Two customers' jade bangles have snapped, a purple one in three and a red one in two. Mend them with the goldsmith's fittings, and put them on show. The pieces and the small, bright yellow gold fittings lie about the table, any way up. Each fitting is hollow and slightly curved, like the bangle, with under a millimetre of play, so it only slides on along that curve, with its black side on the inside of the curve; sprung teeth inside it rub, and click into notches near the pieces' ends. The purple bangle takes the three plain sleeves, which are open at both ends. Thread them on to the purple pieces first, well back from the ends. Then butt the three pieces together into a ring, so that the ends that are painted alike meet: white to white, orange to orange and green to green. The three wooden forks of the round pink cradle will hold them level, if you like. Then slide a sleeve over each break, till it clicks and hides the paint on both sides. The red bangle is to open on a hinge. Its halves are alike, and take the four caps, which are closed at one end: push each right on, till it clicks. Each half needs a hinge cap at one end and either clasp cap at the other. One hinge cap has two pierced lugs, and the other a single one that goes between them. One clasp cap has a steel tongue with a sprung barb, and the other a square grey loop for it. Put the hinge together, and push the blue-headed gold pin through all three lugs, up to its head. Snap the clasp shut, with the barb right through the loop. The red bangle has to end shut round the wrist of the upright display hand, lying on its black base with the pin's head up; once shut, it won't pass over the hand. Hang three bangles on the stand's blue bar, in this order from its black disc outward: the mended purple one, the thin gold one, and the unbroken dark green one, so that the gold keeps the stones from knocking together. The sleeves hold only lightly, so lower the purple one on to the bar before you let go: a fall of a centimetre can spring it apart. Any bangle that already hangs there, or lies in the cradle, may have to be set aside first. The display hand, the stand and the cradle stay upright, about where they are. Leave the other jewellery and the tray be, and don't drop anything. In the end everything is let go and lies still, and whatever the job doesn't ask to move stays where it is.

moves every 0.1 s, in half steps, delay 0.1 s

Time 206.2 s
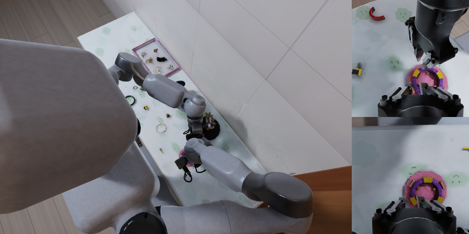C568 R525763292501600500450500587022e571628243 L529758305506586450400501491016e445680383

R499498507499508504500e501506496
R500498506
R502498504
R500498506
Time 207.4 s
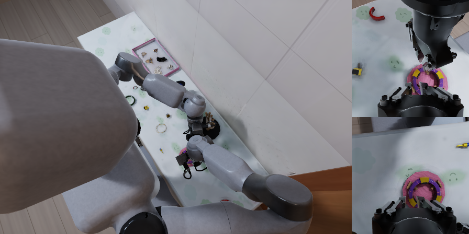C568 R525763293499600500453500588022e571629242 L528758306506586450400502492016e442678384

L439518585e430466535
L462512544e462482517
L489502501
L495498490
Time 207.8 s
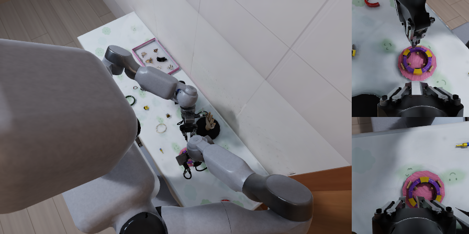C568 R525762293499600500453500588022e571629242 L521761318506587450400502491016e434675388

L497500492
L497500492
L495500493
L495500493
L495500493
L497502495
L497502495
L497502495
L497502495
L498500496
L498500496
L498500496
L498500496
L498500496
L498500496
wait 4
R498510499
R498522499
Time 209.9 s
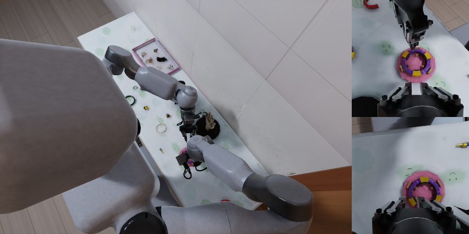C568 R525763294500600500453500588022e571629242 L520760317506586450400501491016e434675388

R498526496497502500500
R498524493
R498520496e496498520
R497512495e496492520
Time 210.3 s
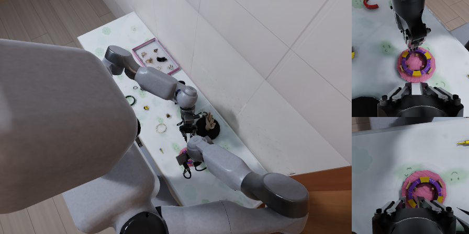C568 R524767294499600500454500589022e571631244 L520760317506586450400501491016e434675388

R502508494
R501512496
R498514496499500502500
R497516495
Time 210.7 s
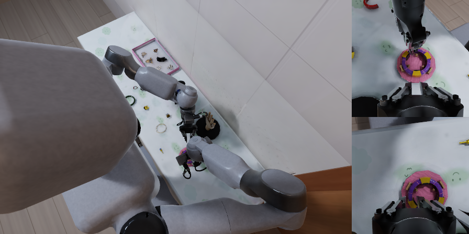C568 R525769294499600500454500589022e570631247 L520760317506586450400501491016e434675388

R500514494e496494520
R498508493e496490520
R503502497
hold
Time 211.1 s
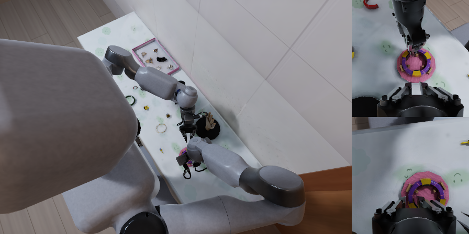C568 R525770293499600499454500589022e570631248 L520760317506586450400501491016e434675388

R500502497
R500502497
R498502496
R498502496
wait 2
R500500497499500502478 L500500500500500500512
R498500499499500502478 L500500500500500500512
R502500501500500500488 L500500500500500500509
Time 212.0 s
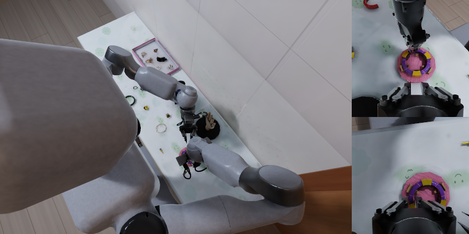C568 R524770293498600499454500589009e570631249 L520760317506586450400501491025e434675388

R502500501500500500492
R502500501500500500492
R502500501500500500492
hold
L500496503490488502500
L500490506479476506500
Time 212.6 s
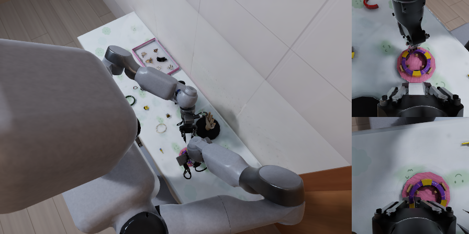C568 R524771293498600498454500589009e570631249 L520760315507585447401501489027e433675388

L503490518478472507500
L504490520479472506500
Re498490511 L504490517479470506500
Re497488513 L501492517479470509500
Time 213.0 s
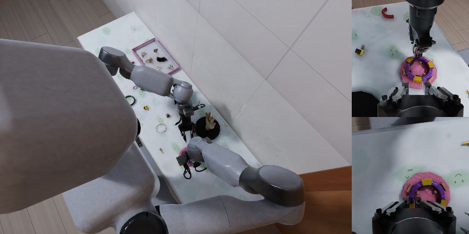C568 R524771293498600498454500589009e570630249 L521757317515575435405492470027e425676387

L504492517478472507500
L504490517479472506500
R503470500 L503492518482472506500
R503440500 L501492517482476506500
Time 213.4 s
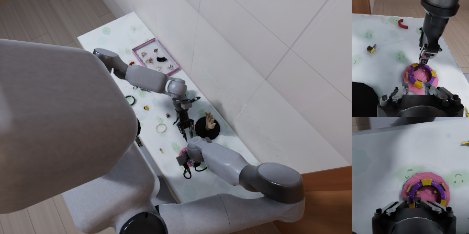C568 R525769293498600498454501589009e570627249 L521754318525565428413482454027e418677386

R500442503 L499496513486482504500
R505456515508496499492 L503496515485480505500
R516462522513494498492 L504490514481474507500
R522470527515494497492 L503492518481470507500
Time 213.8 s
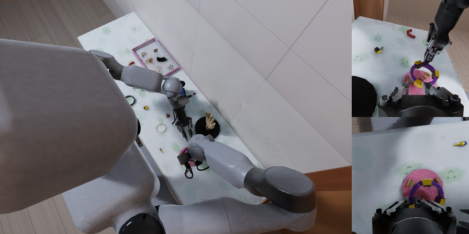C568 R527759295499600503452497588009e570621245 L522752320534556424422471444027e412678385

R520480525514494499492 L498492517479472506500
R521486521513494498492 L499490513478474507500
R523486522513494498492 L501490514478472507500
R523484522513496498492 L500492516479472506500
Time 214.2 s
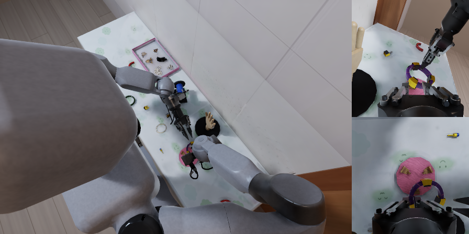C568 R532755301500599513448489585009e571617241 L523749321547545424437458435027e404678382

R524484524513496498492 L498492514479472506500
R522486524514494499492 L501488511478472507500
R523486522515494497492 L499488513478472507500
R526486522514496496492 L498488511479474506500
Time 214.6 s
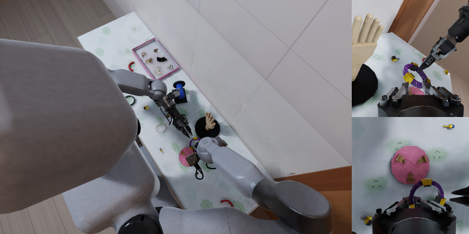C568 R537752306501597524445481581009e571615236 L523747324561535429453444432027e397679379

R522484524513494498492 L498490511479474506500
R523484525513494498492 L501488511478472504500
R526486525513496498492 L499488510479472506500
R526486525513494498492 L498488509478474507500
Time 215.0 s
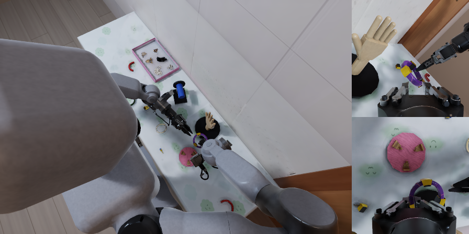C568 R541749312502594533441474577009e571614232 L524744326573527437469431435027e391678376

R527486524514494496492 L499486510476474506500
R527486524515496497492 L501488511479474506500
R521488521511496499492 L499490510482476506500
R515490513507498498492 L499492507487484502500
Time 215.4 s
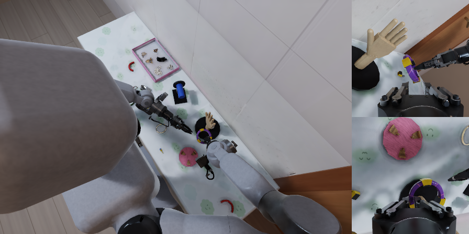C568 R546747317502591542438468572009e571613229 L524742327583521448484420443027e385678372

R507490514507498498492 L498492506489486504500
R497490513506498500492 L502490510487484502500
R494492513 L500490506487486502500
R495492512503498500492 L500496506492488503500
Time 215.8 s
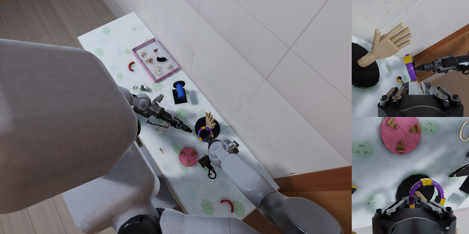C568 R547745319502589545437467570009e571613228 L524741328588519456492414449027e382678370

R498494509 L506494502494492500500
R499496504 L510496501494494500500
R499498504 L511496502494492500500
R499498504 L513496501494492500500
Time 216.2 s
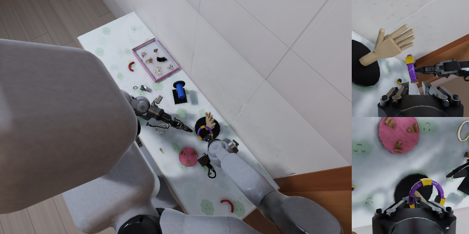C568 R546745320502589545436466569009e571613228 L525740328590518460496412453027e381679368

R499498504 L508496499497494500500
R497498503 L506496502
R497498503 L503498503
L502498504
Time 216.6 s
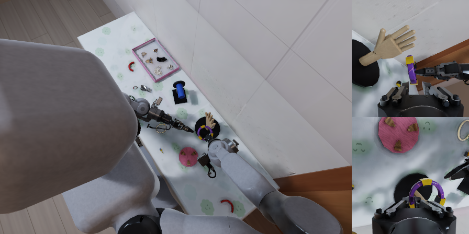C568 R547745320502589545436466569009e571613228 L526740328591517462498411454027e381680367

L502498504
L502498504
L502498504
L502498504
L502500504
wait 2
L509504502487498499500
L517510502476496500500
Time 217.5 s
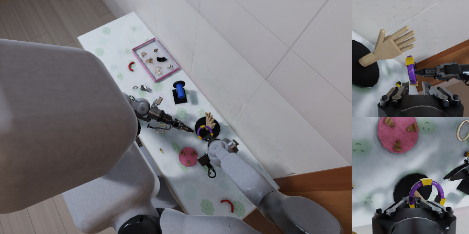C568 R546745320502589546436466569009e571613228 L527739328591516461497410457027e382681367

L521514503480496501500
L521512500486498501500
L517508496490498499500
L507506498
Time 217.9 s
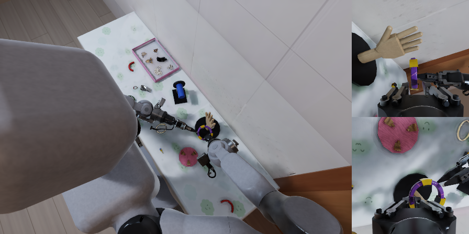C568 R546745320502589546436466569009e571613228 L531741328592511462498405468027e384686364

L505504497
L508504497
L510504495
L510506495
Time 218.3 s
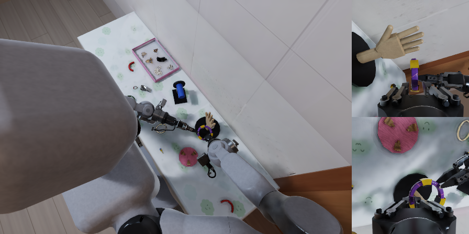C568 R546745320502589546436466569009e571613228 L533741327592511462498405469027e386687363

L510504495
L505504497
L501504498
L501504498
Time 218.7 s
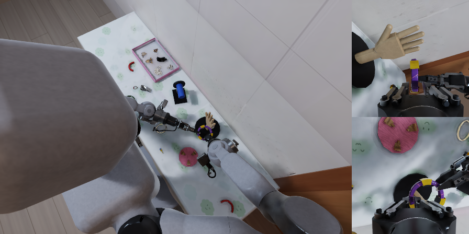C568 R546745320502589546436466569009e571613228 L534742327592511462498405469027e386688363

L500504497
L498504499
L498504499
L498504499
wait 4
L500500500500502500472
L500500500500500500472
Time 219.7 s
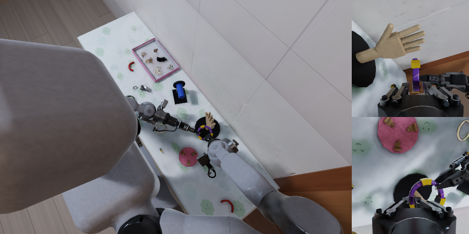C568 R546745320502589546436466569009e571613228 L534742326592511462498405469018e387688363

L502500501500500500483
L500500500500500500487
L500500500500500500487
L500500500500500500487
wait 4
R500500500500500500514
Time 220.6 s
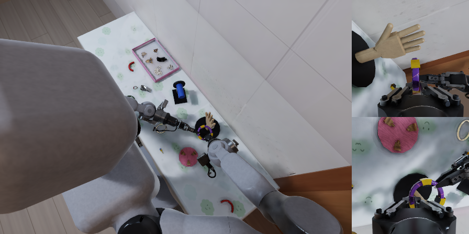C568 R546745320502589546436466569009e571613228 L534742326592511462498405469014e387688363

R500500500500500500512
R501500498500500500509
hold
hold
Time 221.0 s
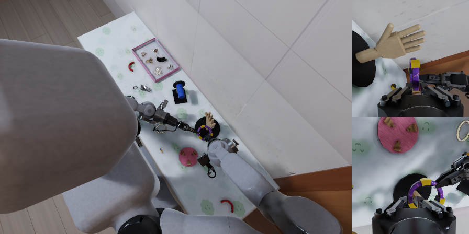C568 R546745320502589546436466569019e571613228 L534742326592511462498405469014e387688363

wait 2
R501488493
R501476487
R501464480
R501458474
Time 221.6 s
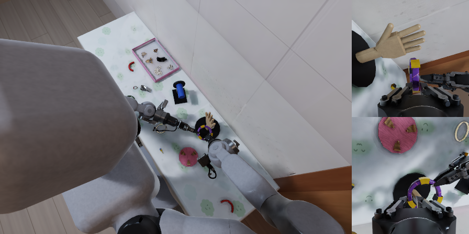C568 R546740318502589546436466569019e570610225 L534742326592511462498405469014e387688363

R499474483
R498494493
R501502496
hold
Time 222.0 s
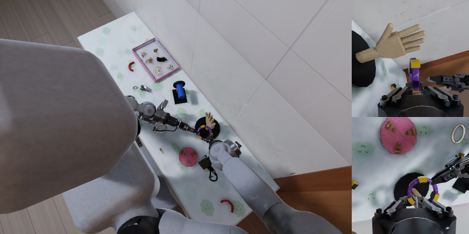C568 R546737317502589546436466569019e569607221 L534742326592511462498405469014e387688363

hold
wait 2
L497502503503500503490e496498499
L490508505510502504490e489494498
L478516510522504506490e478488494
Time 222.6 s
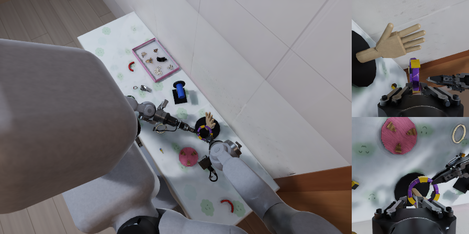C568 R546737316502589546436466569019e569607221 L534743326591513461499406466014e385688363

L468528522533504510490e467482492
L459532536541506514490e459476489
L451532553549506516490e455472488
L447530576558502516490e452468488
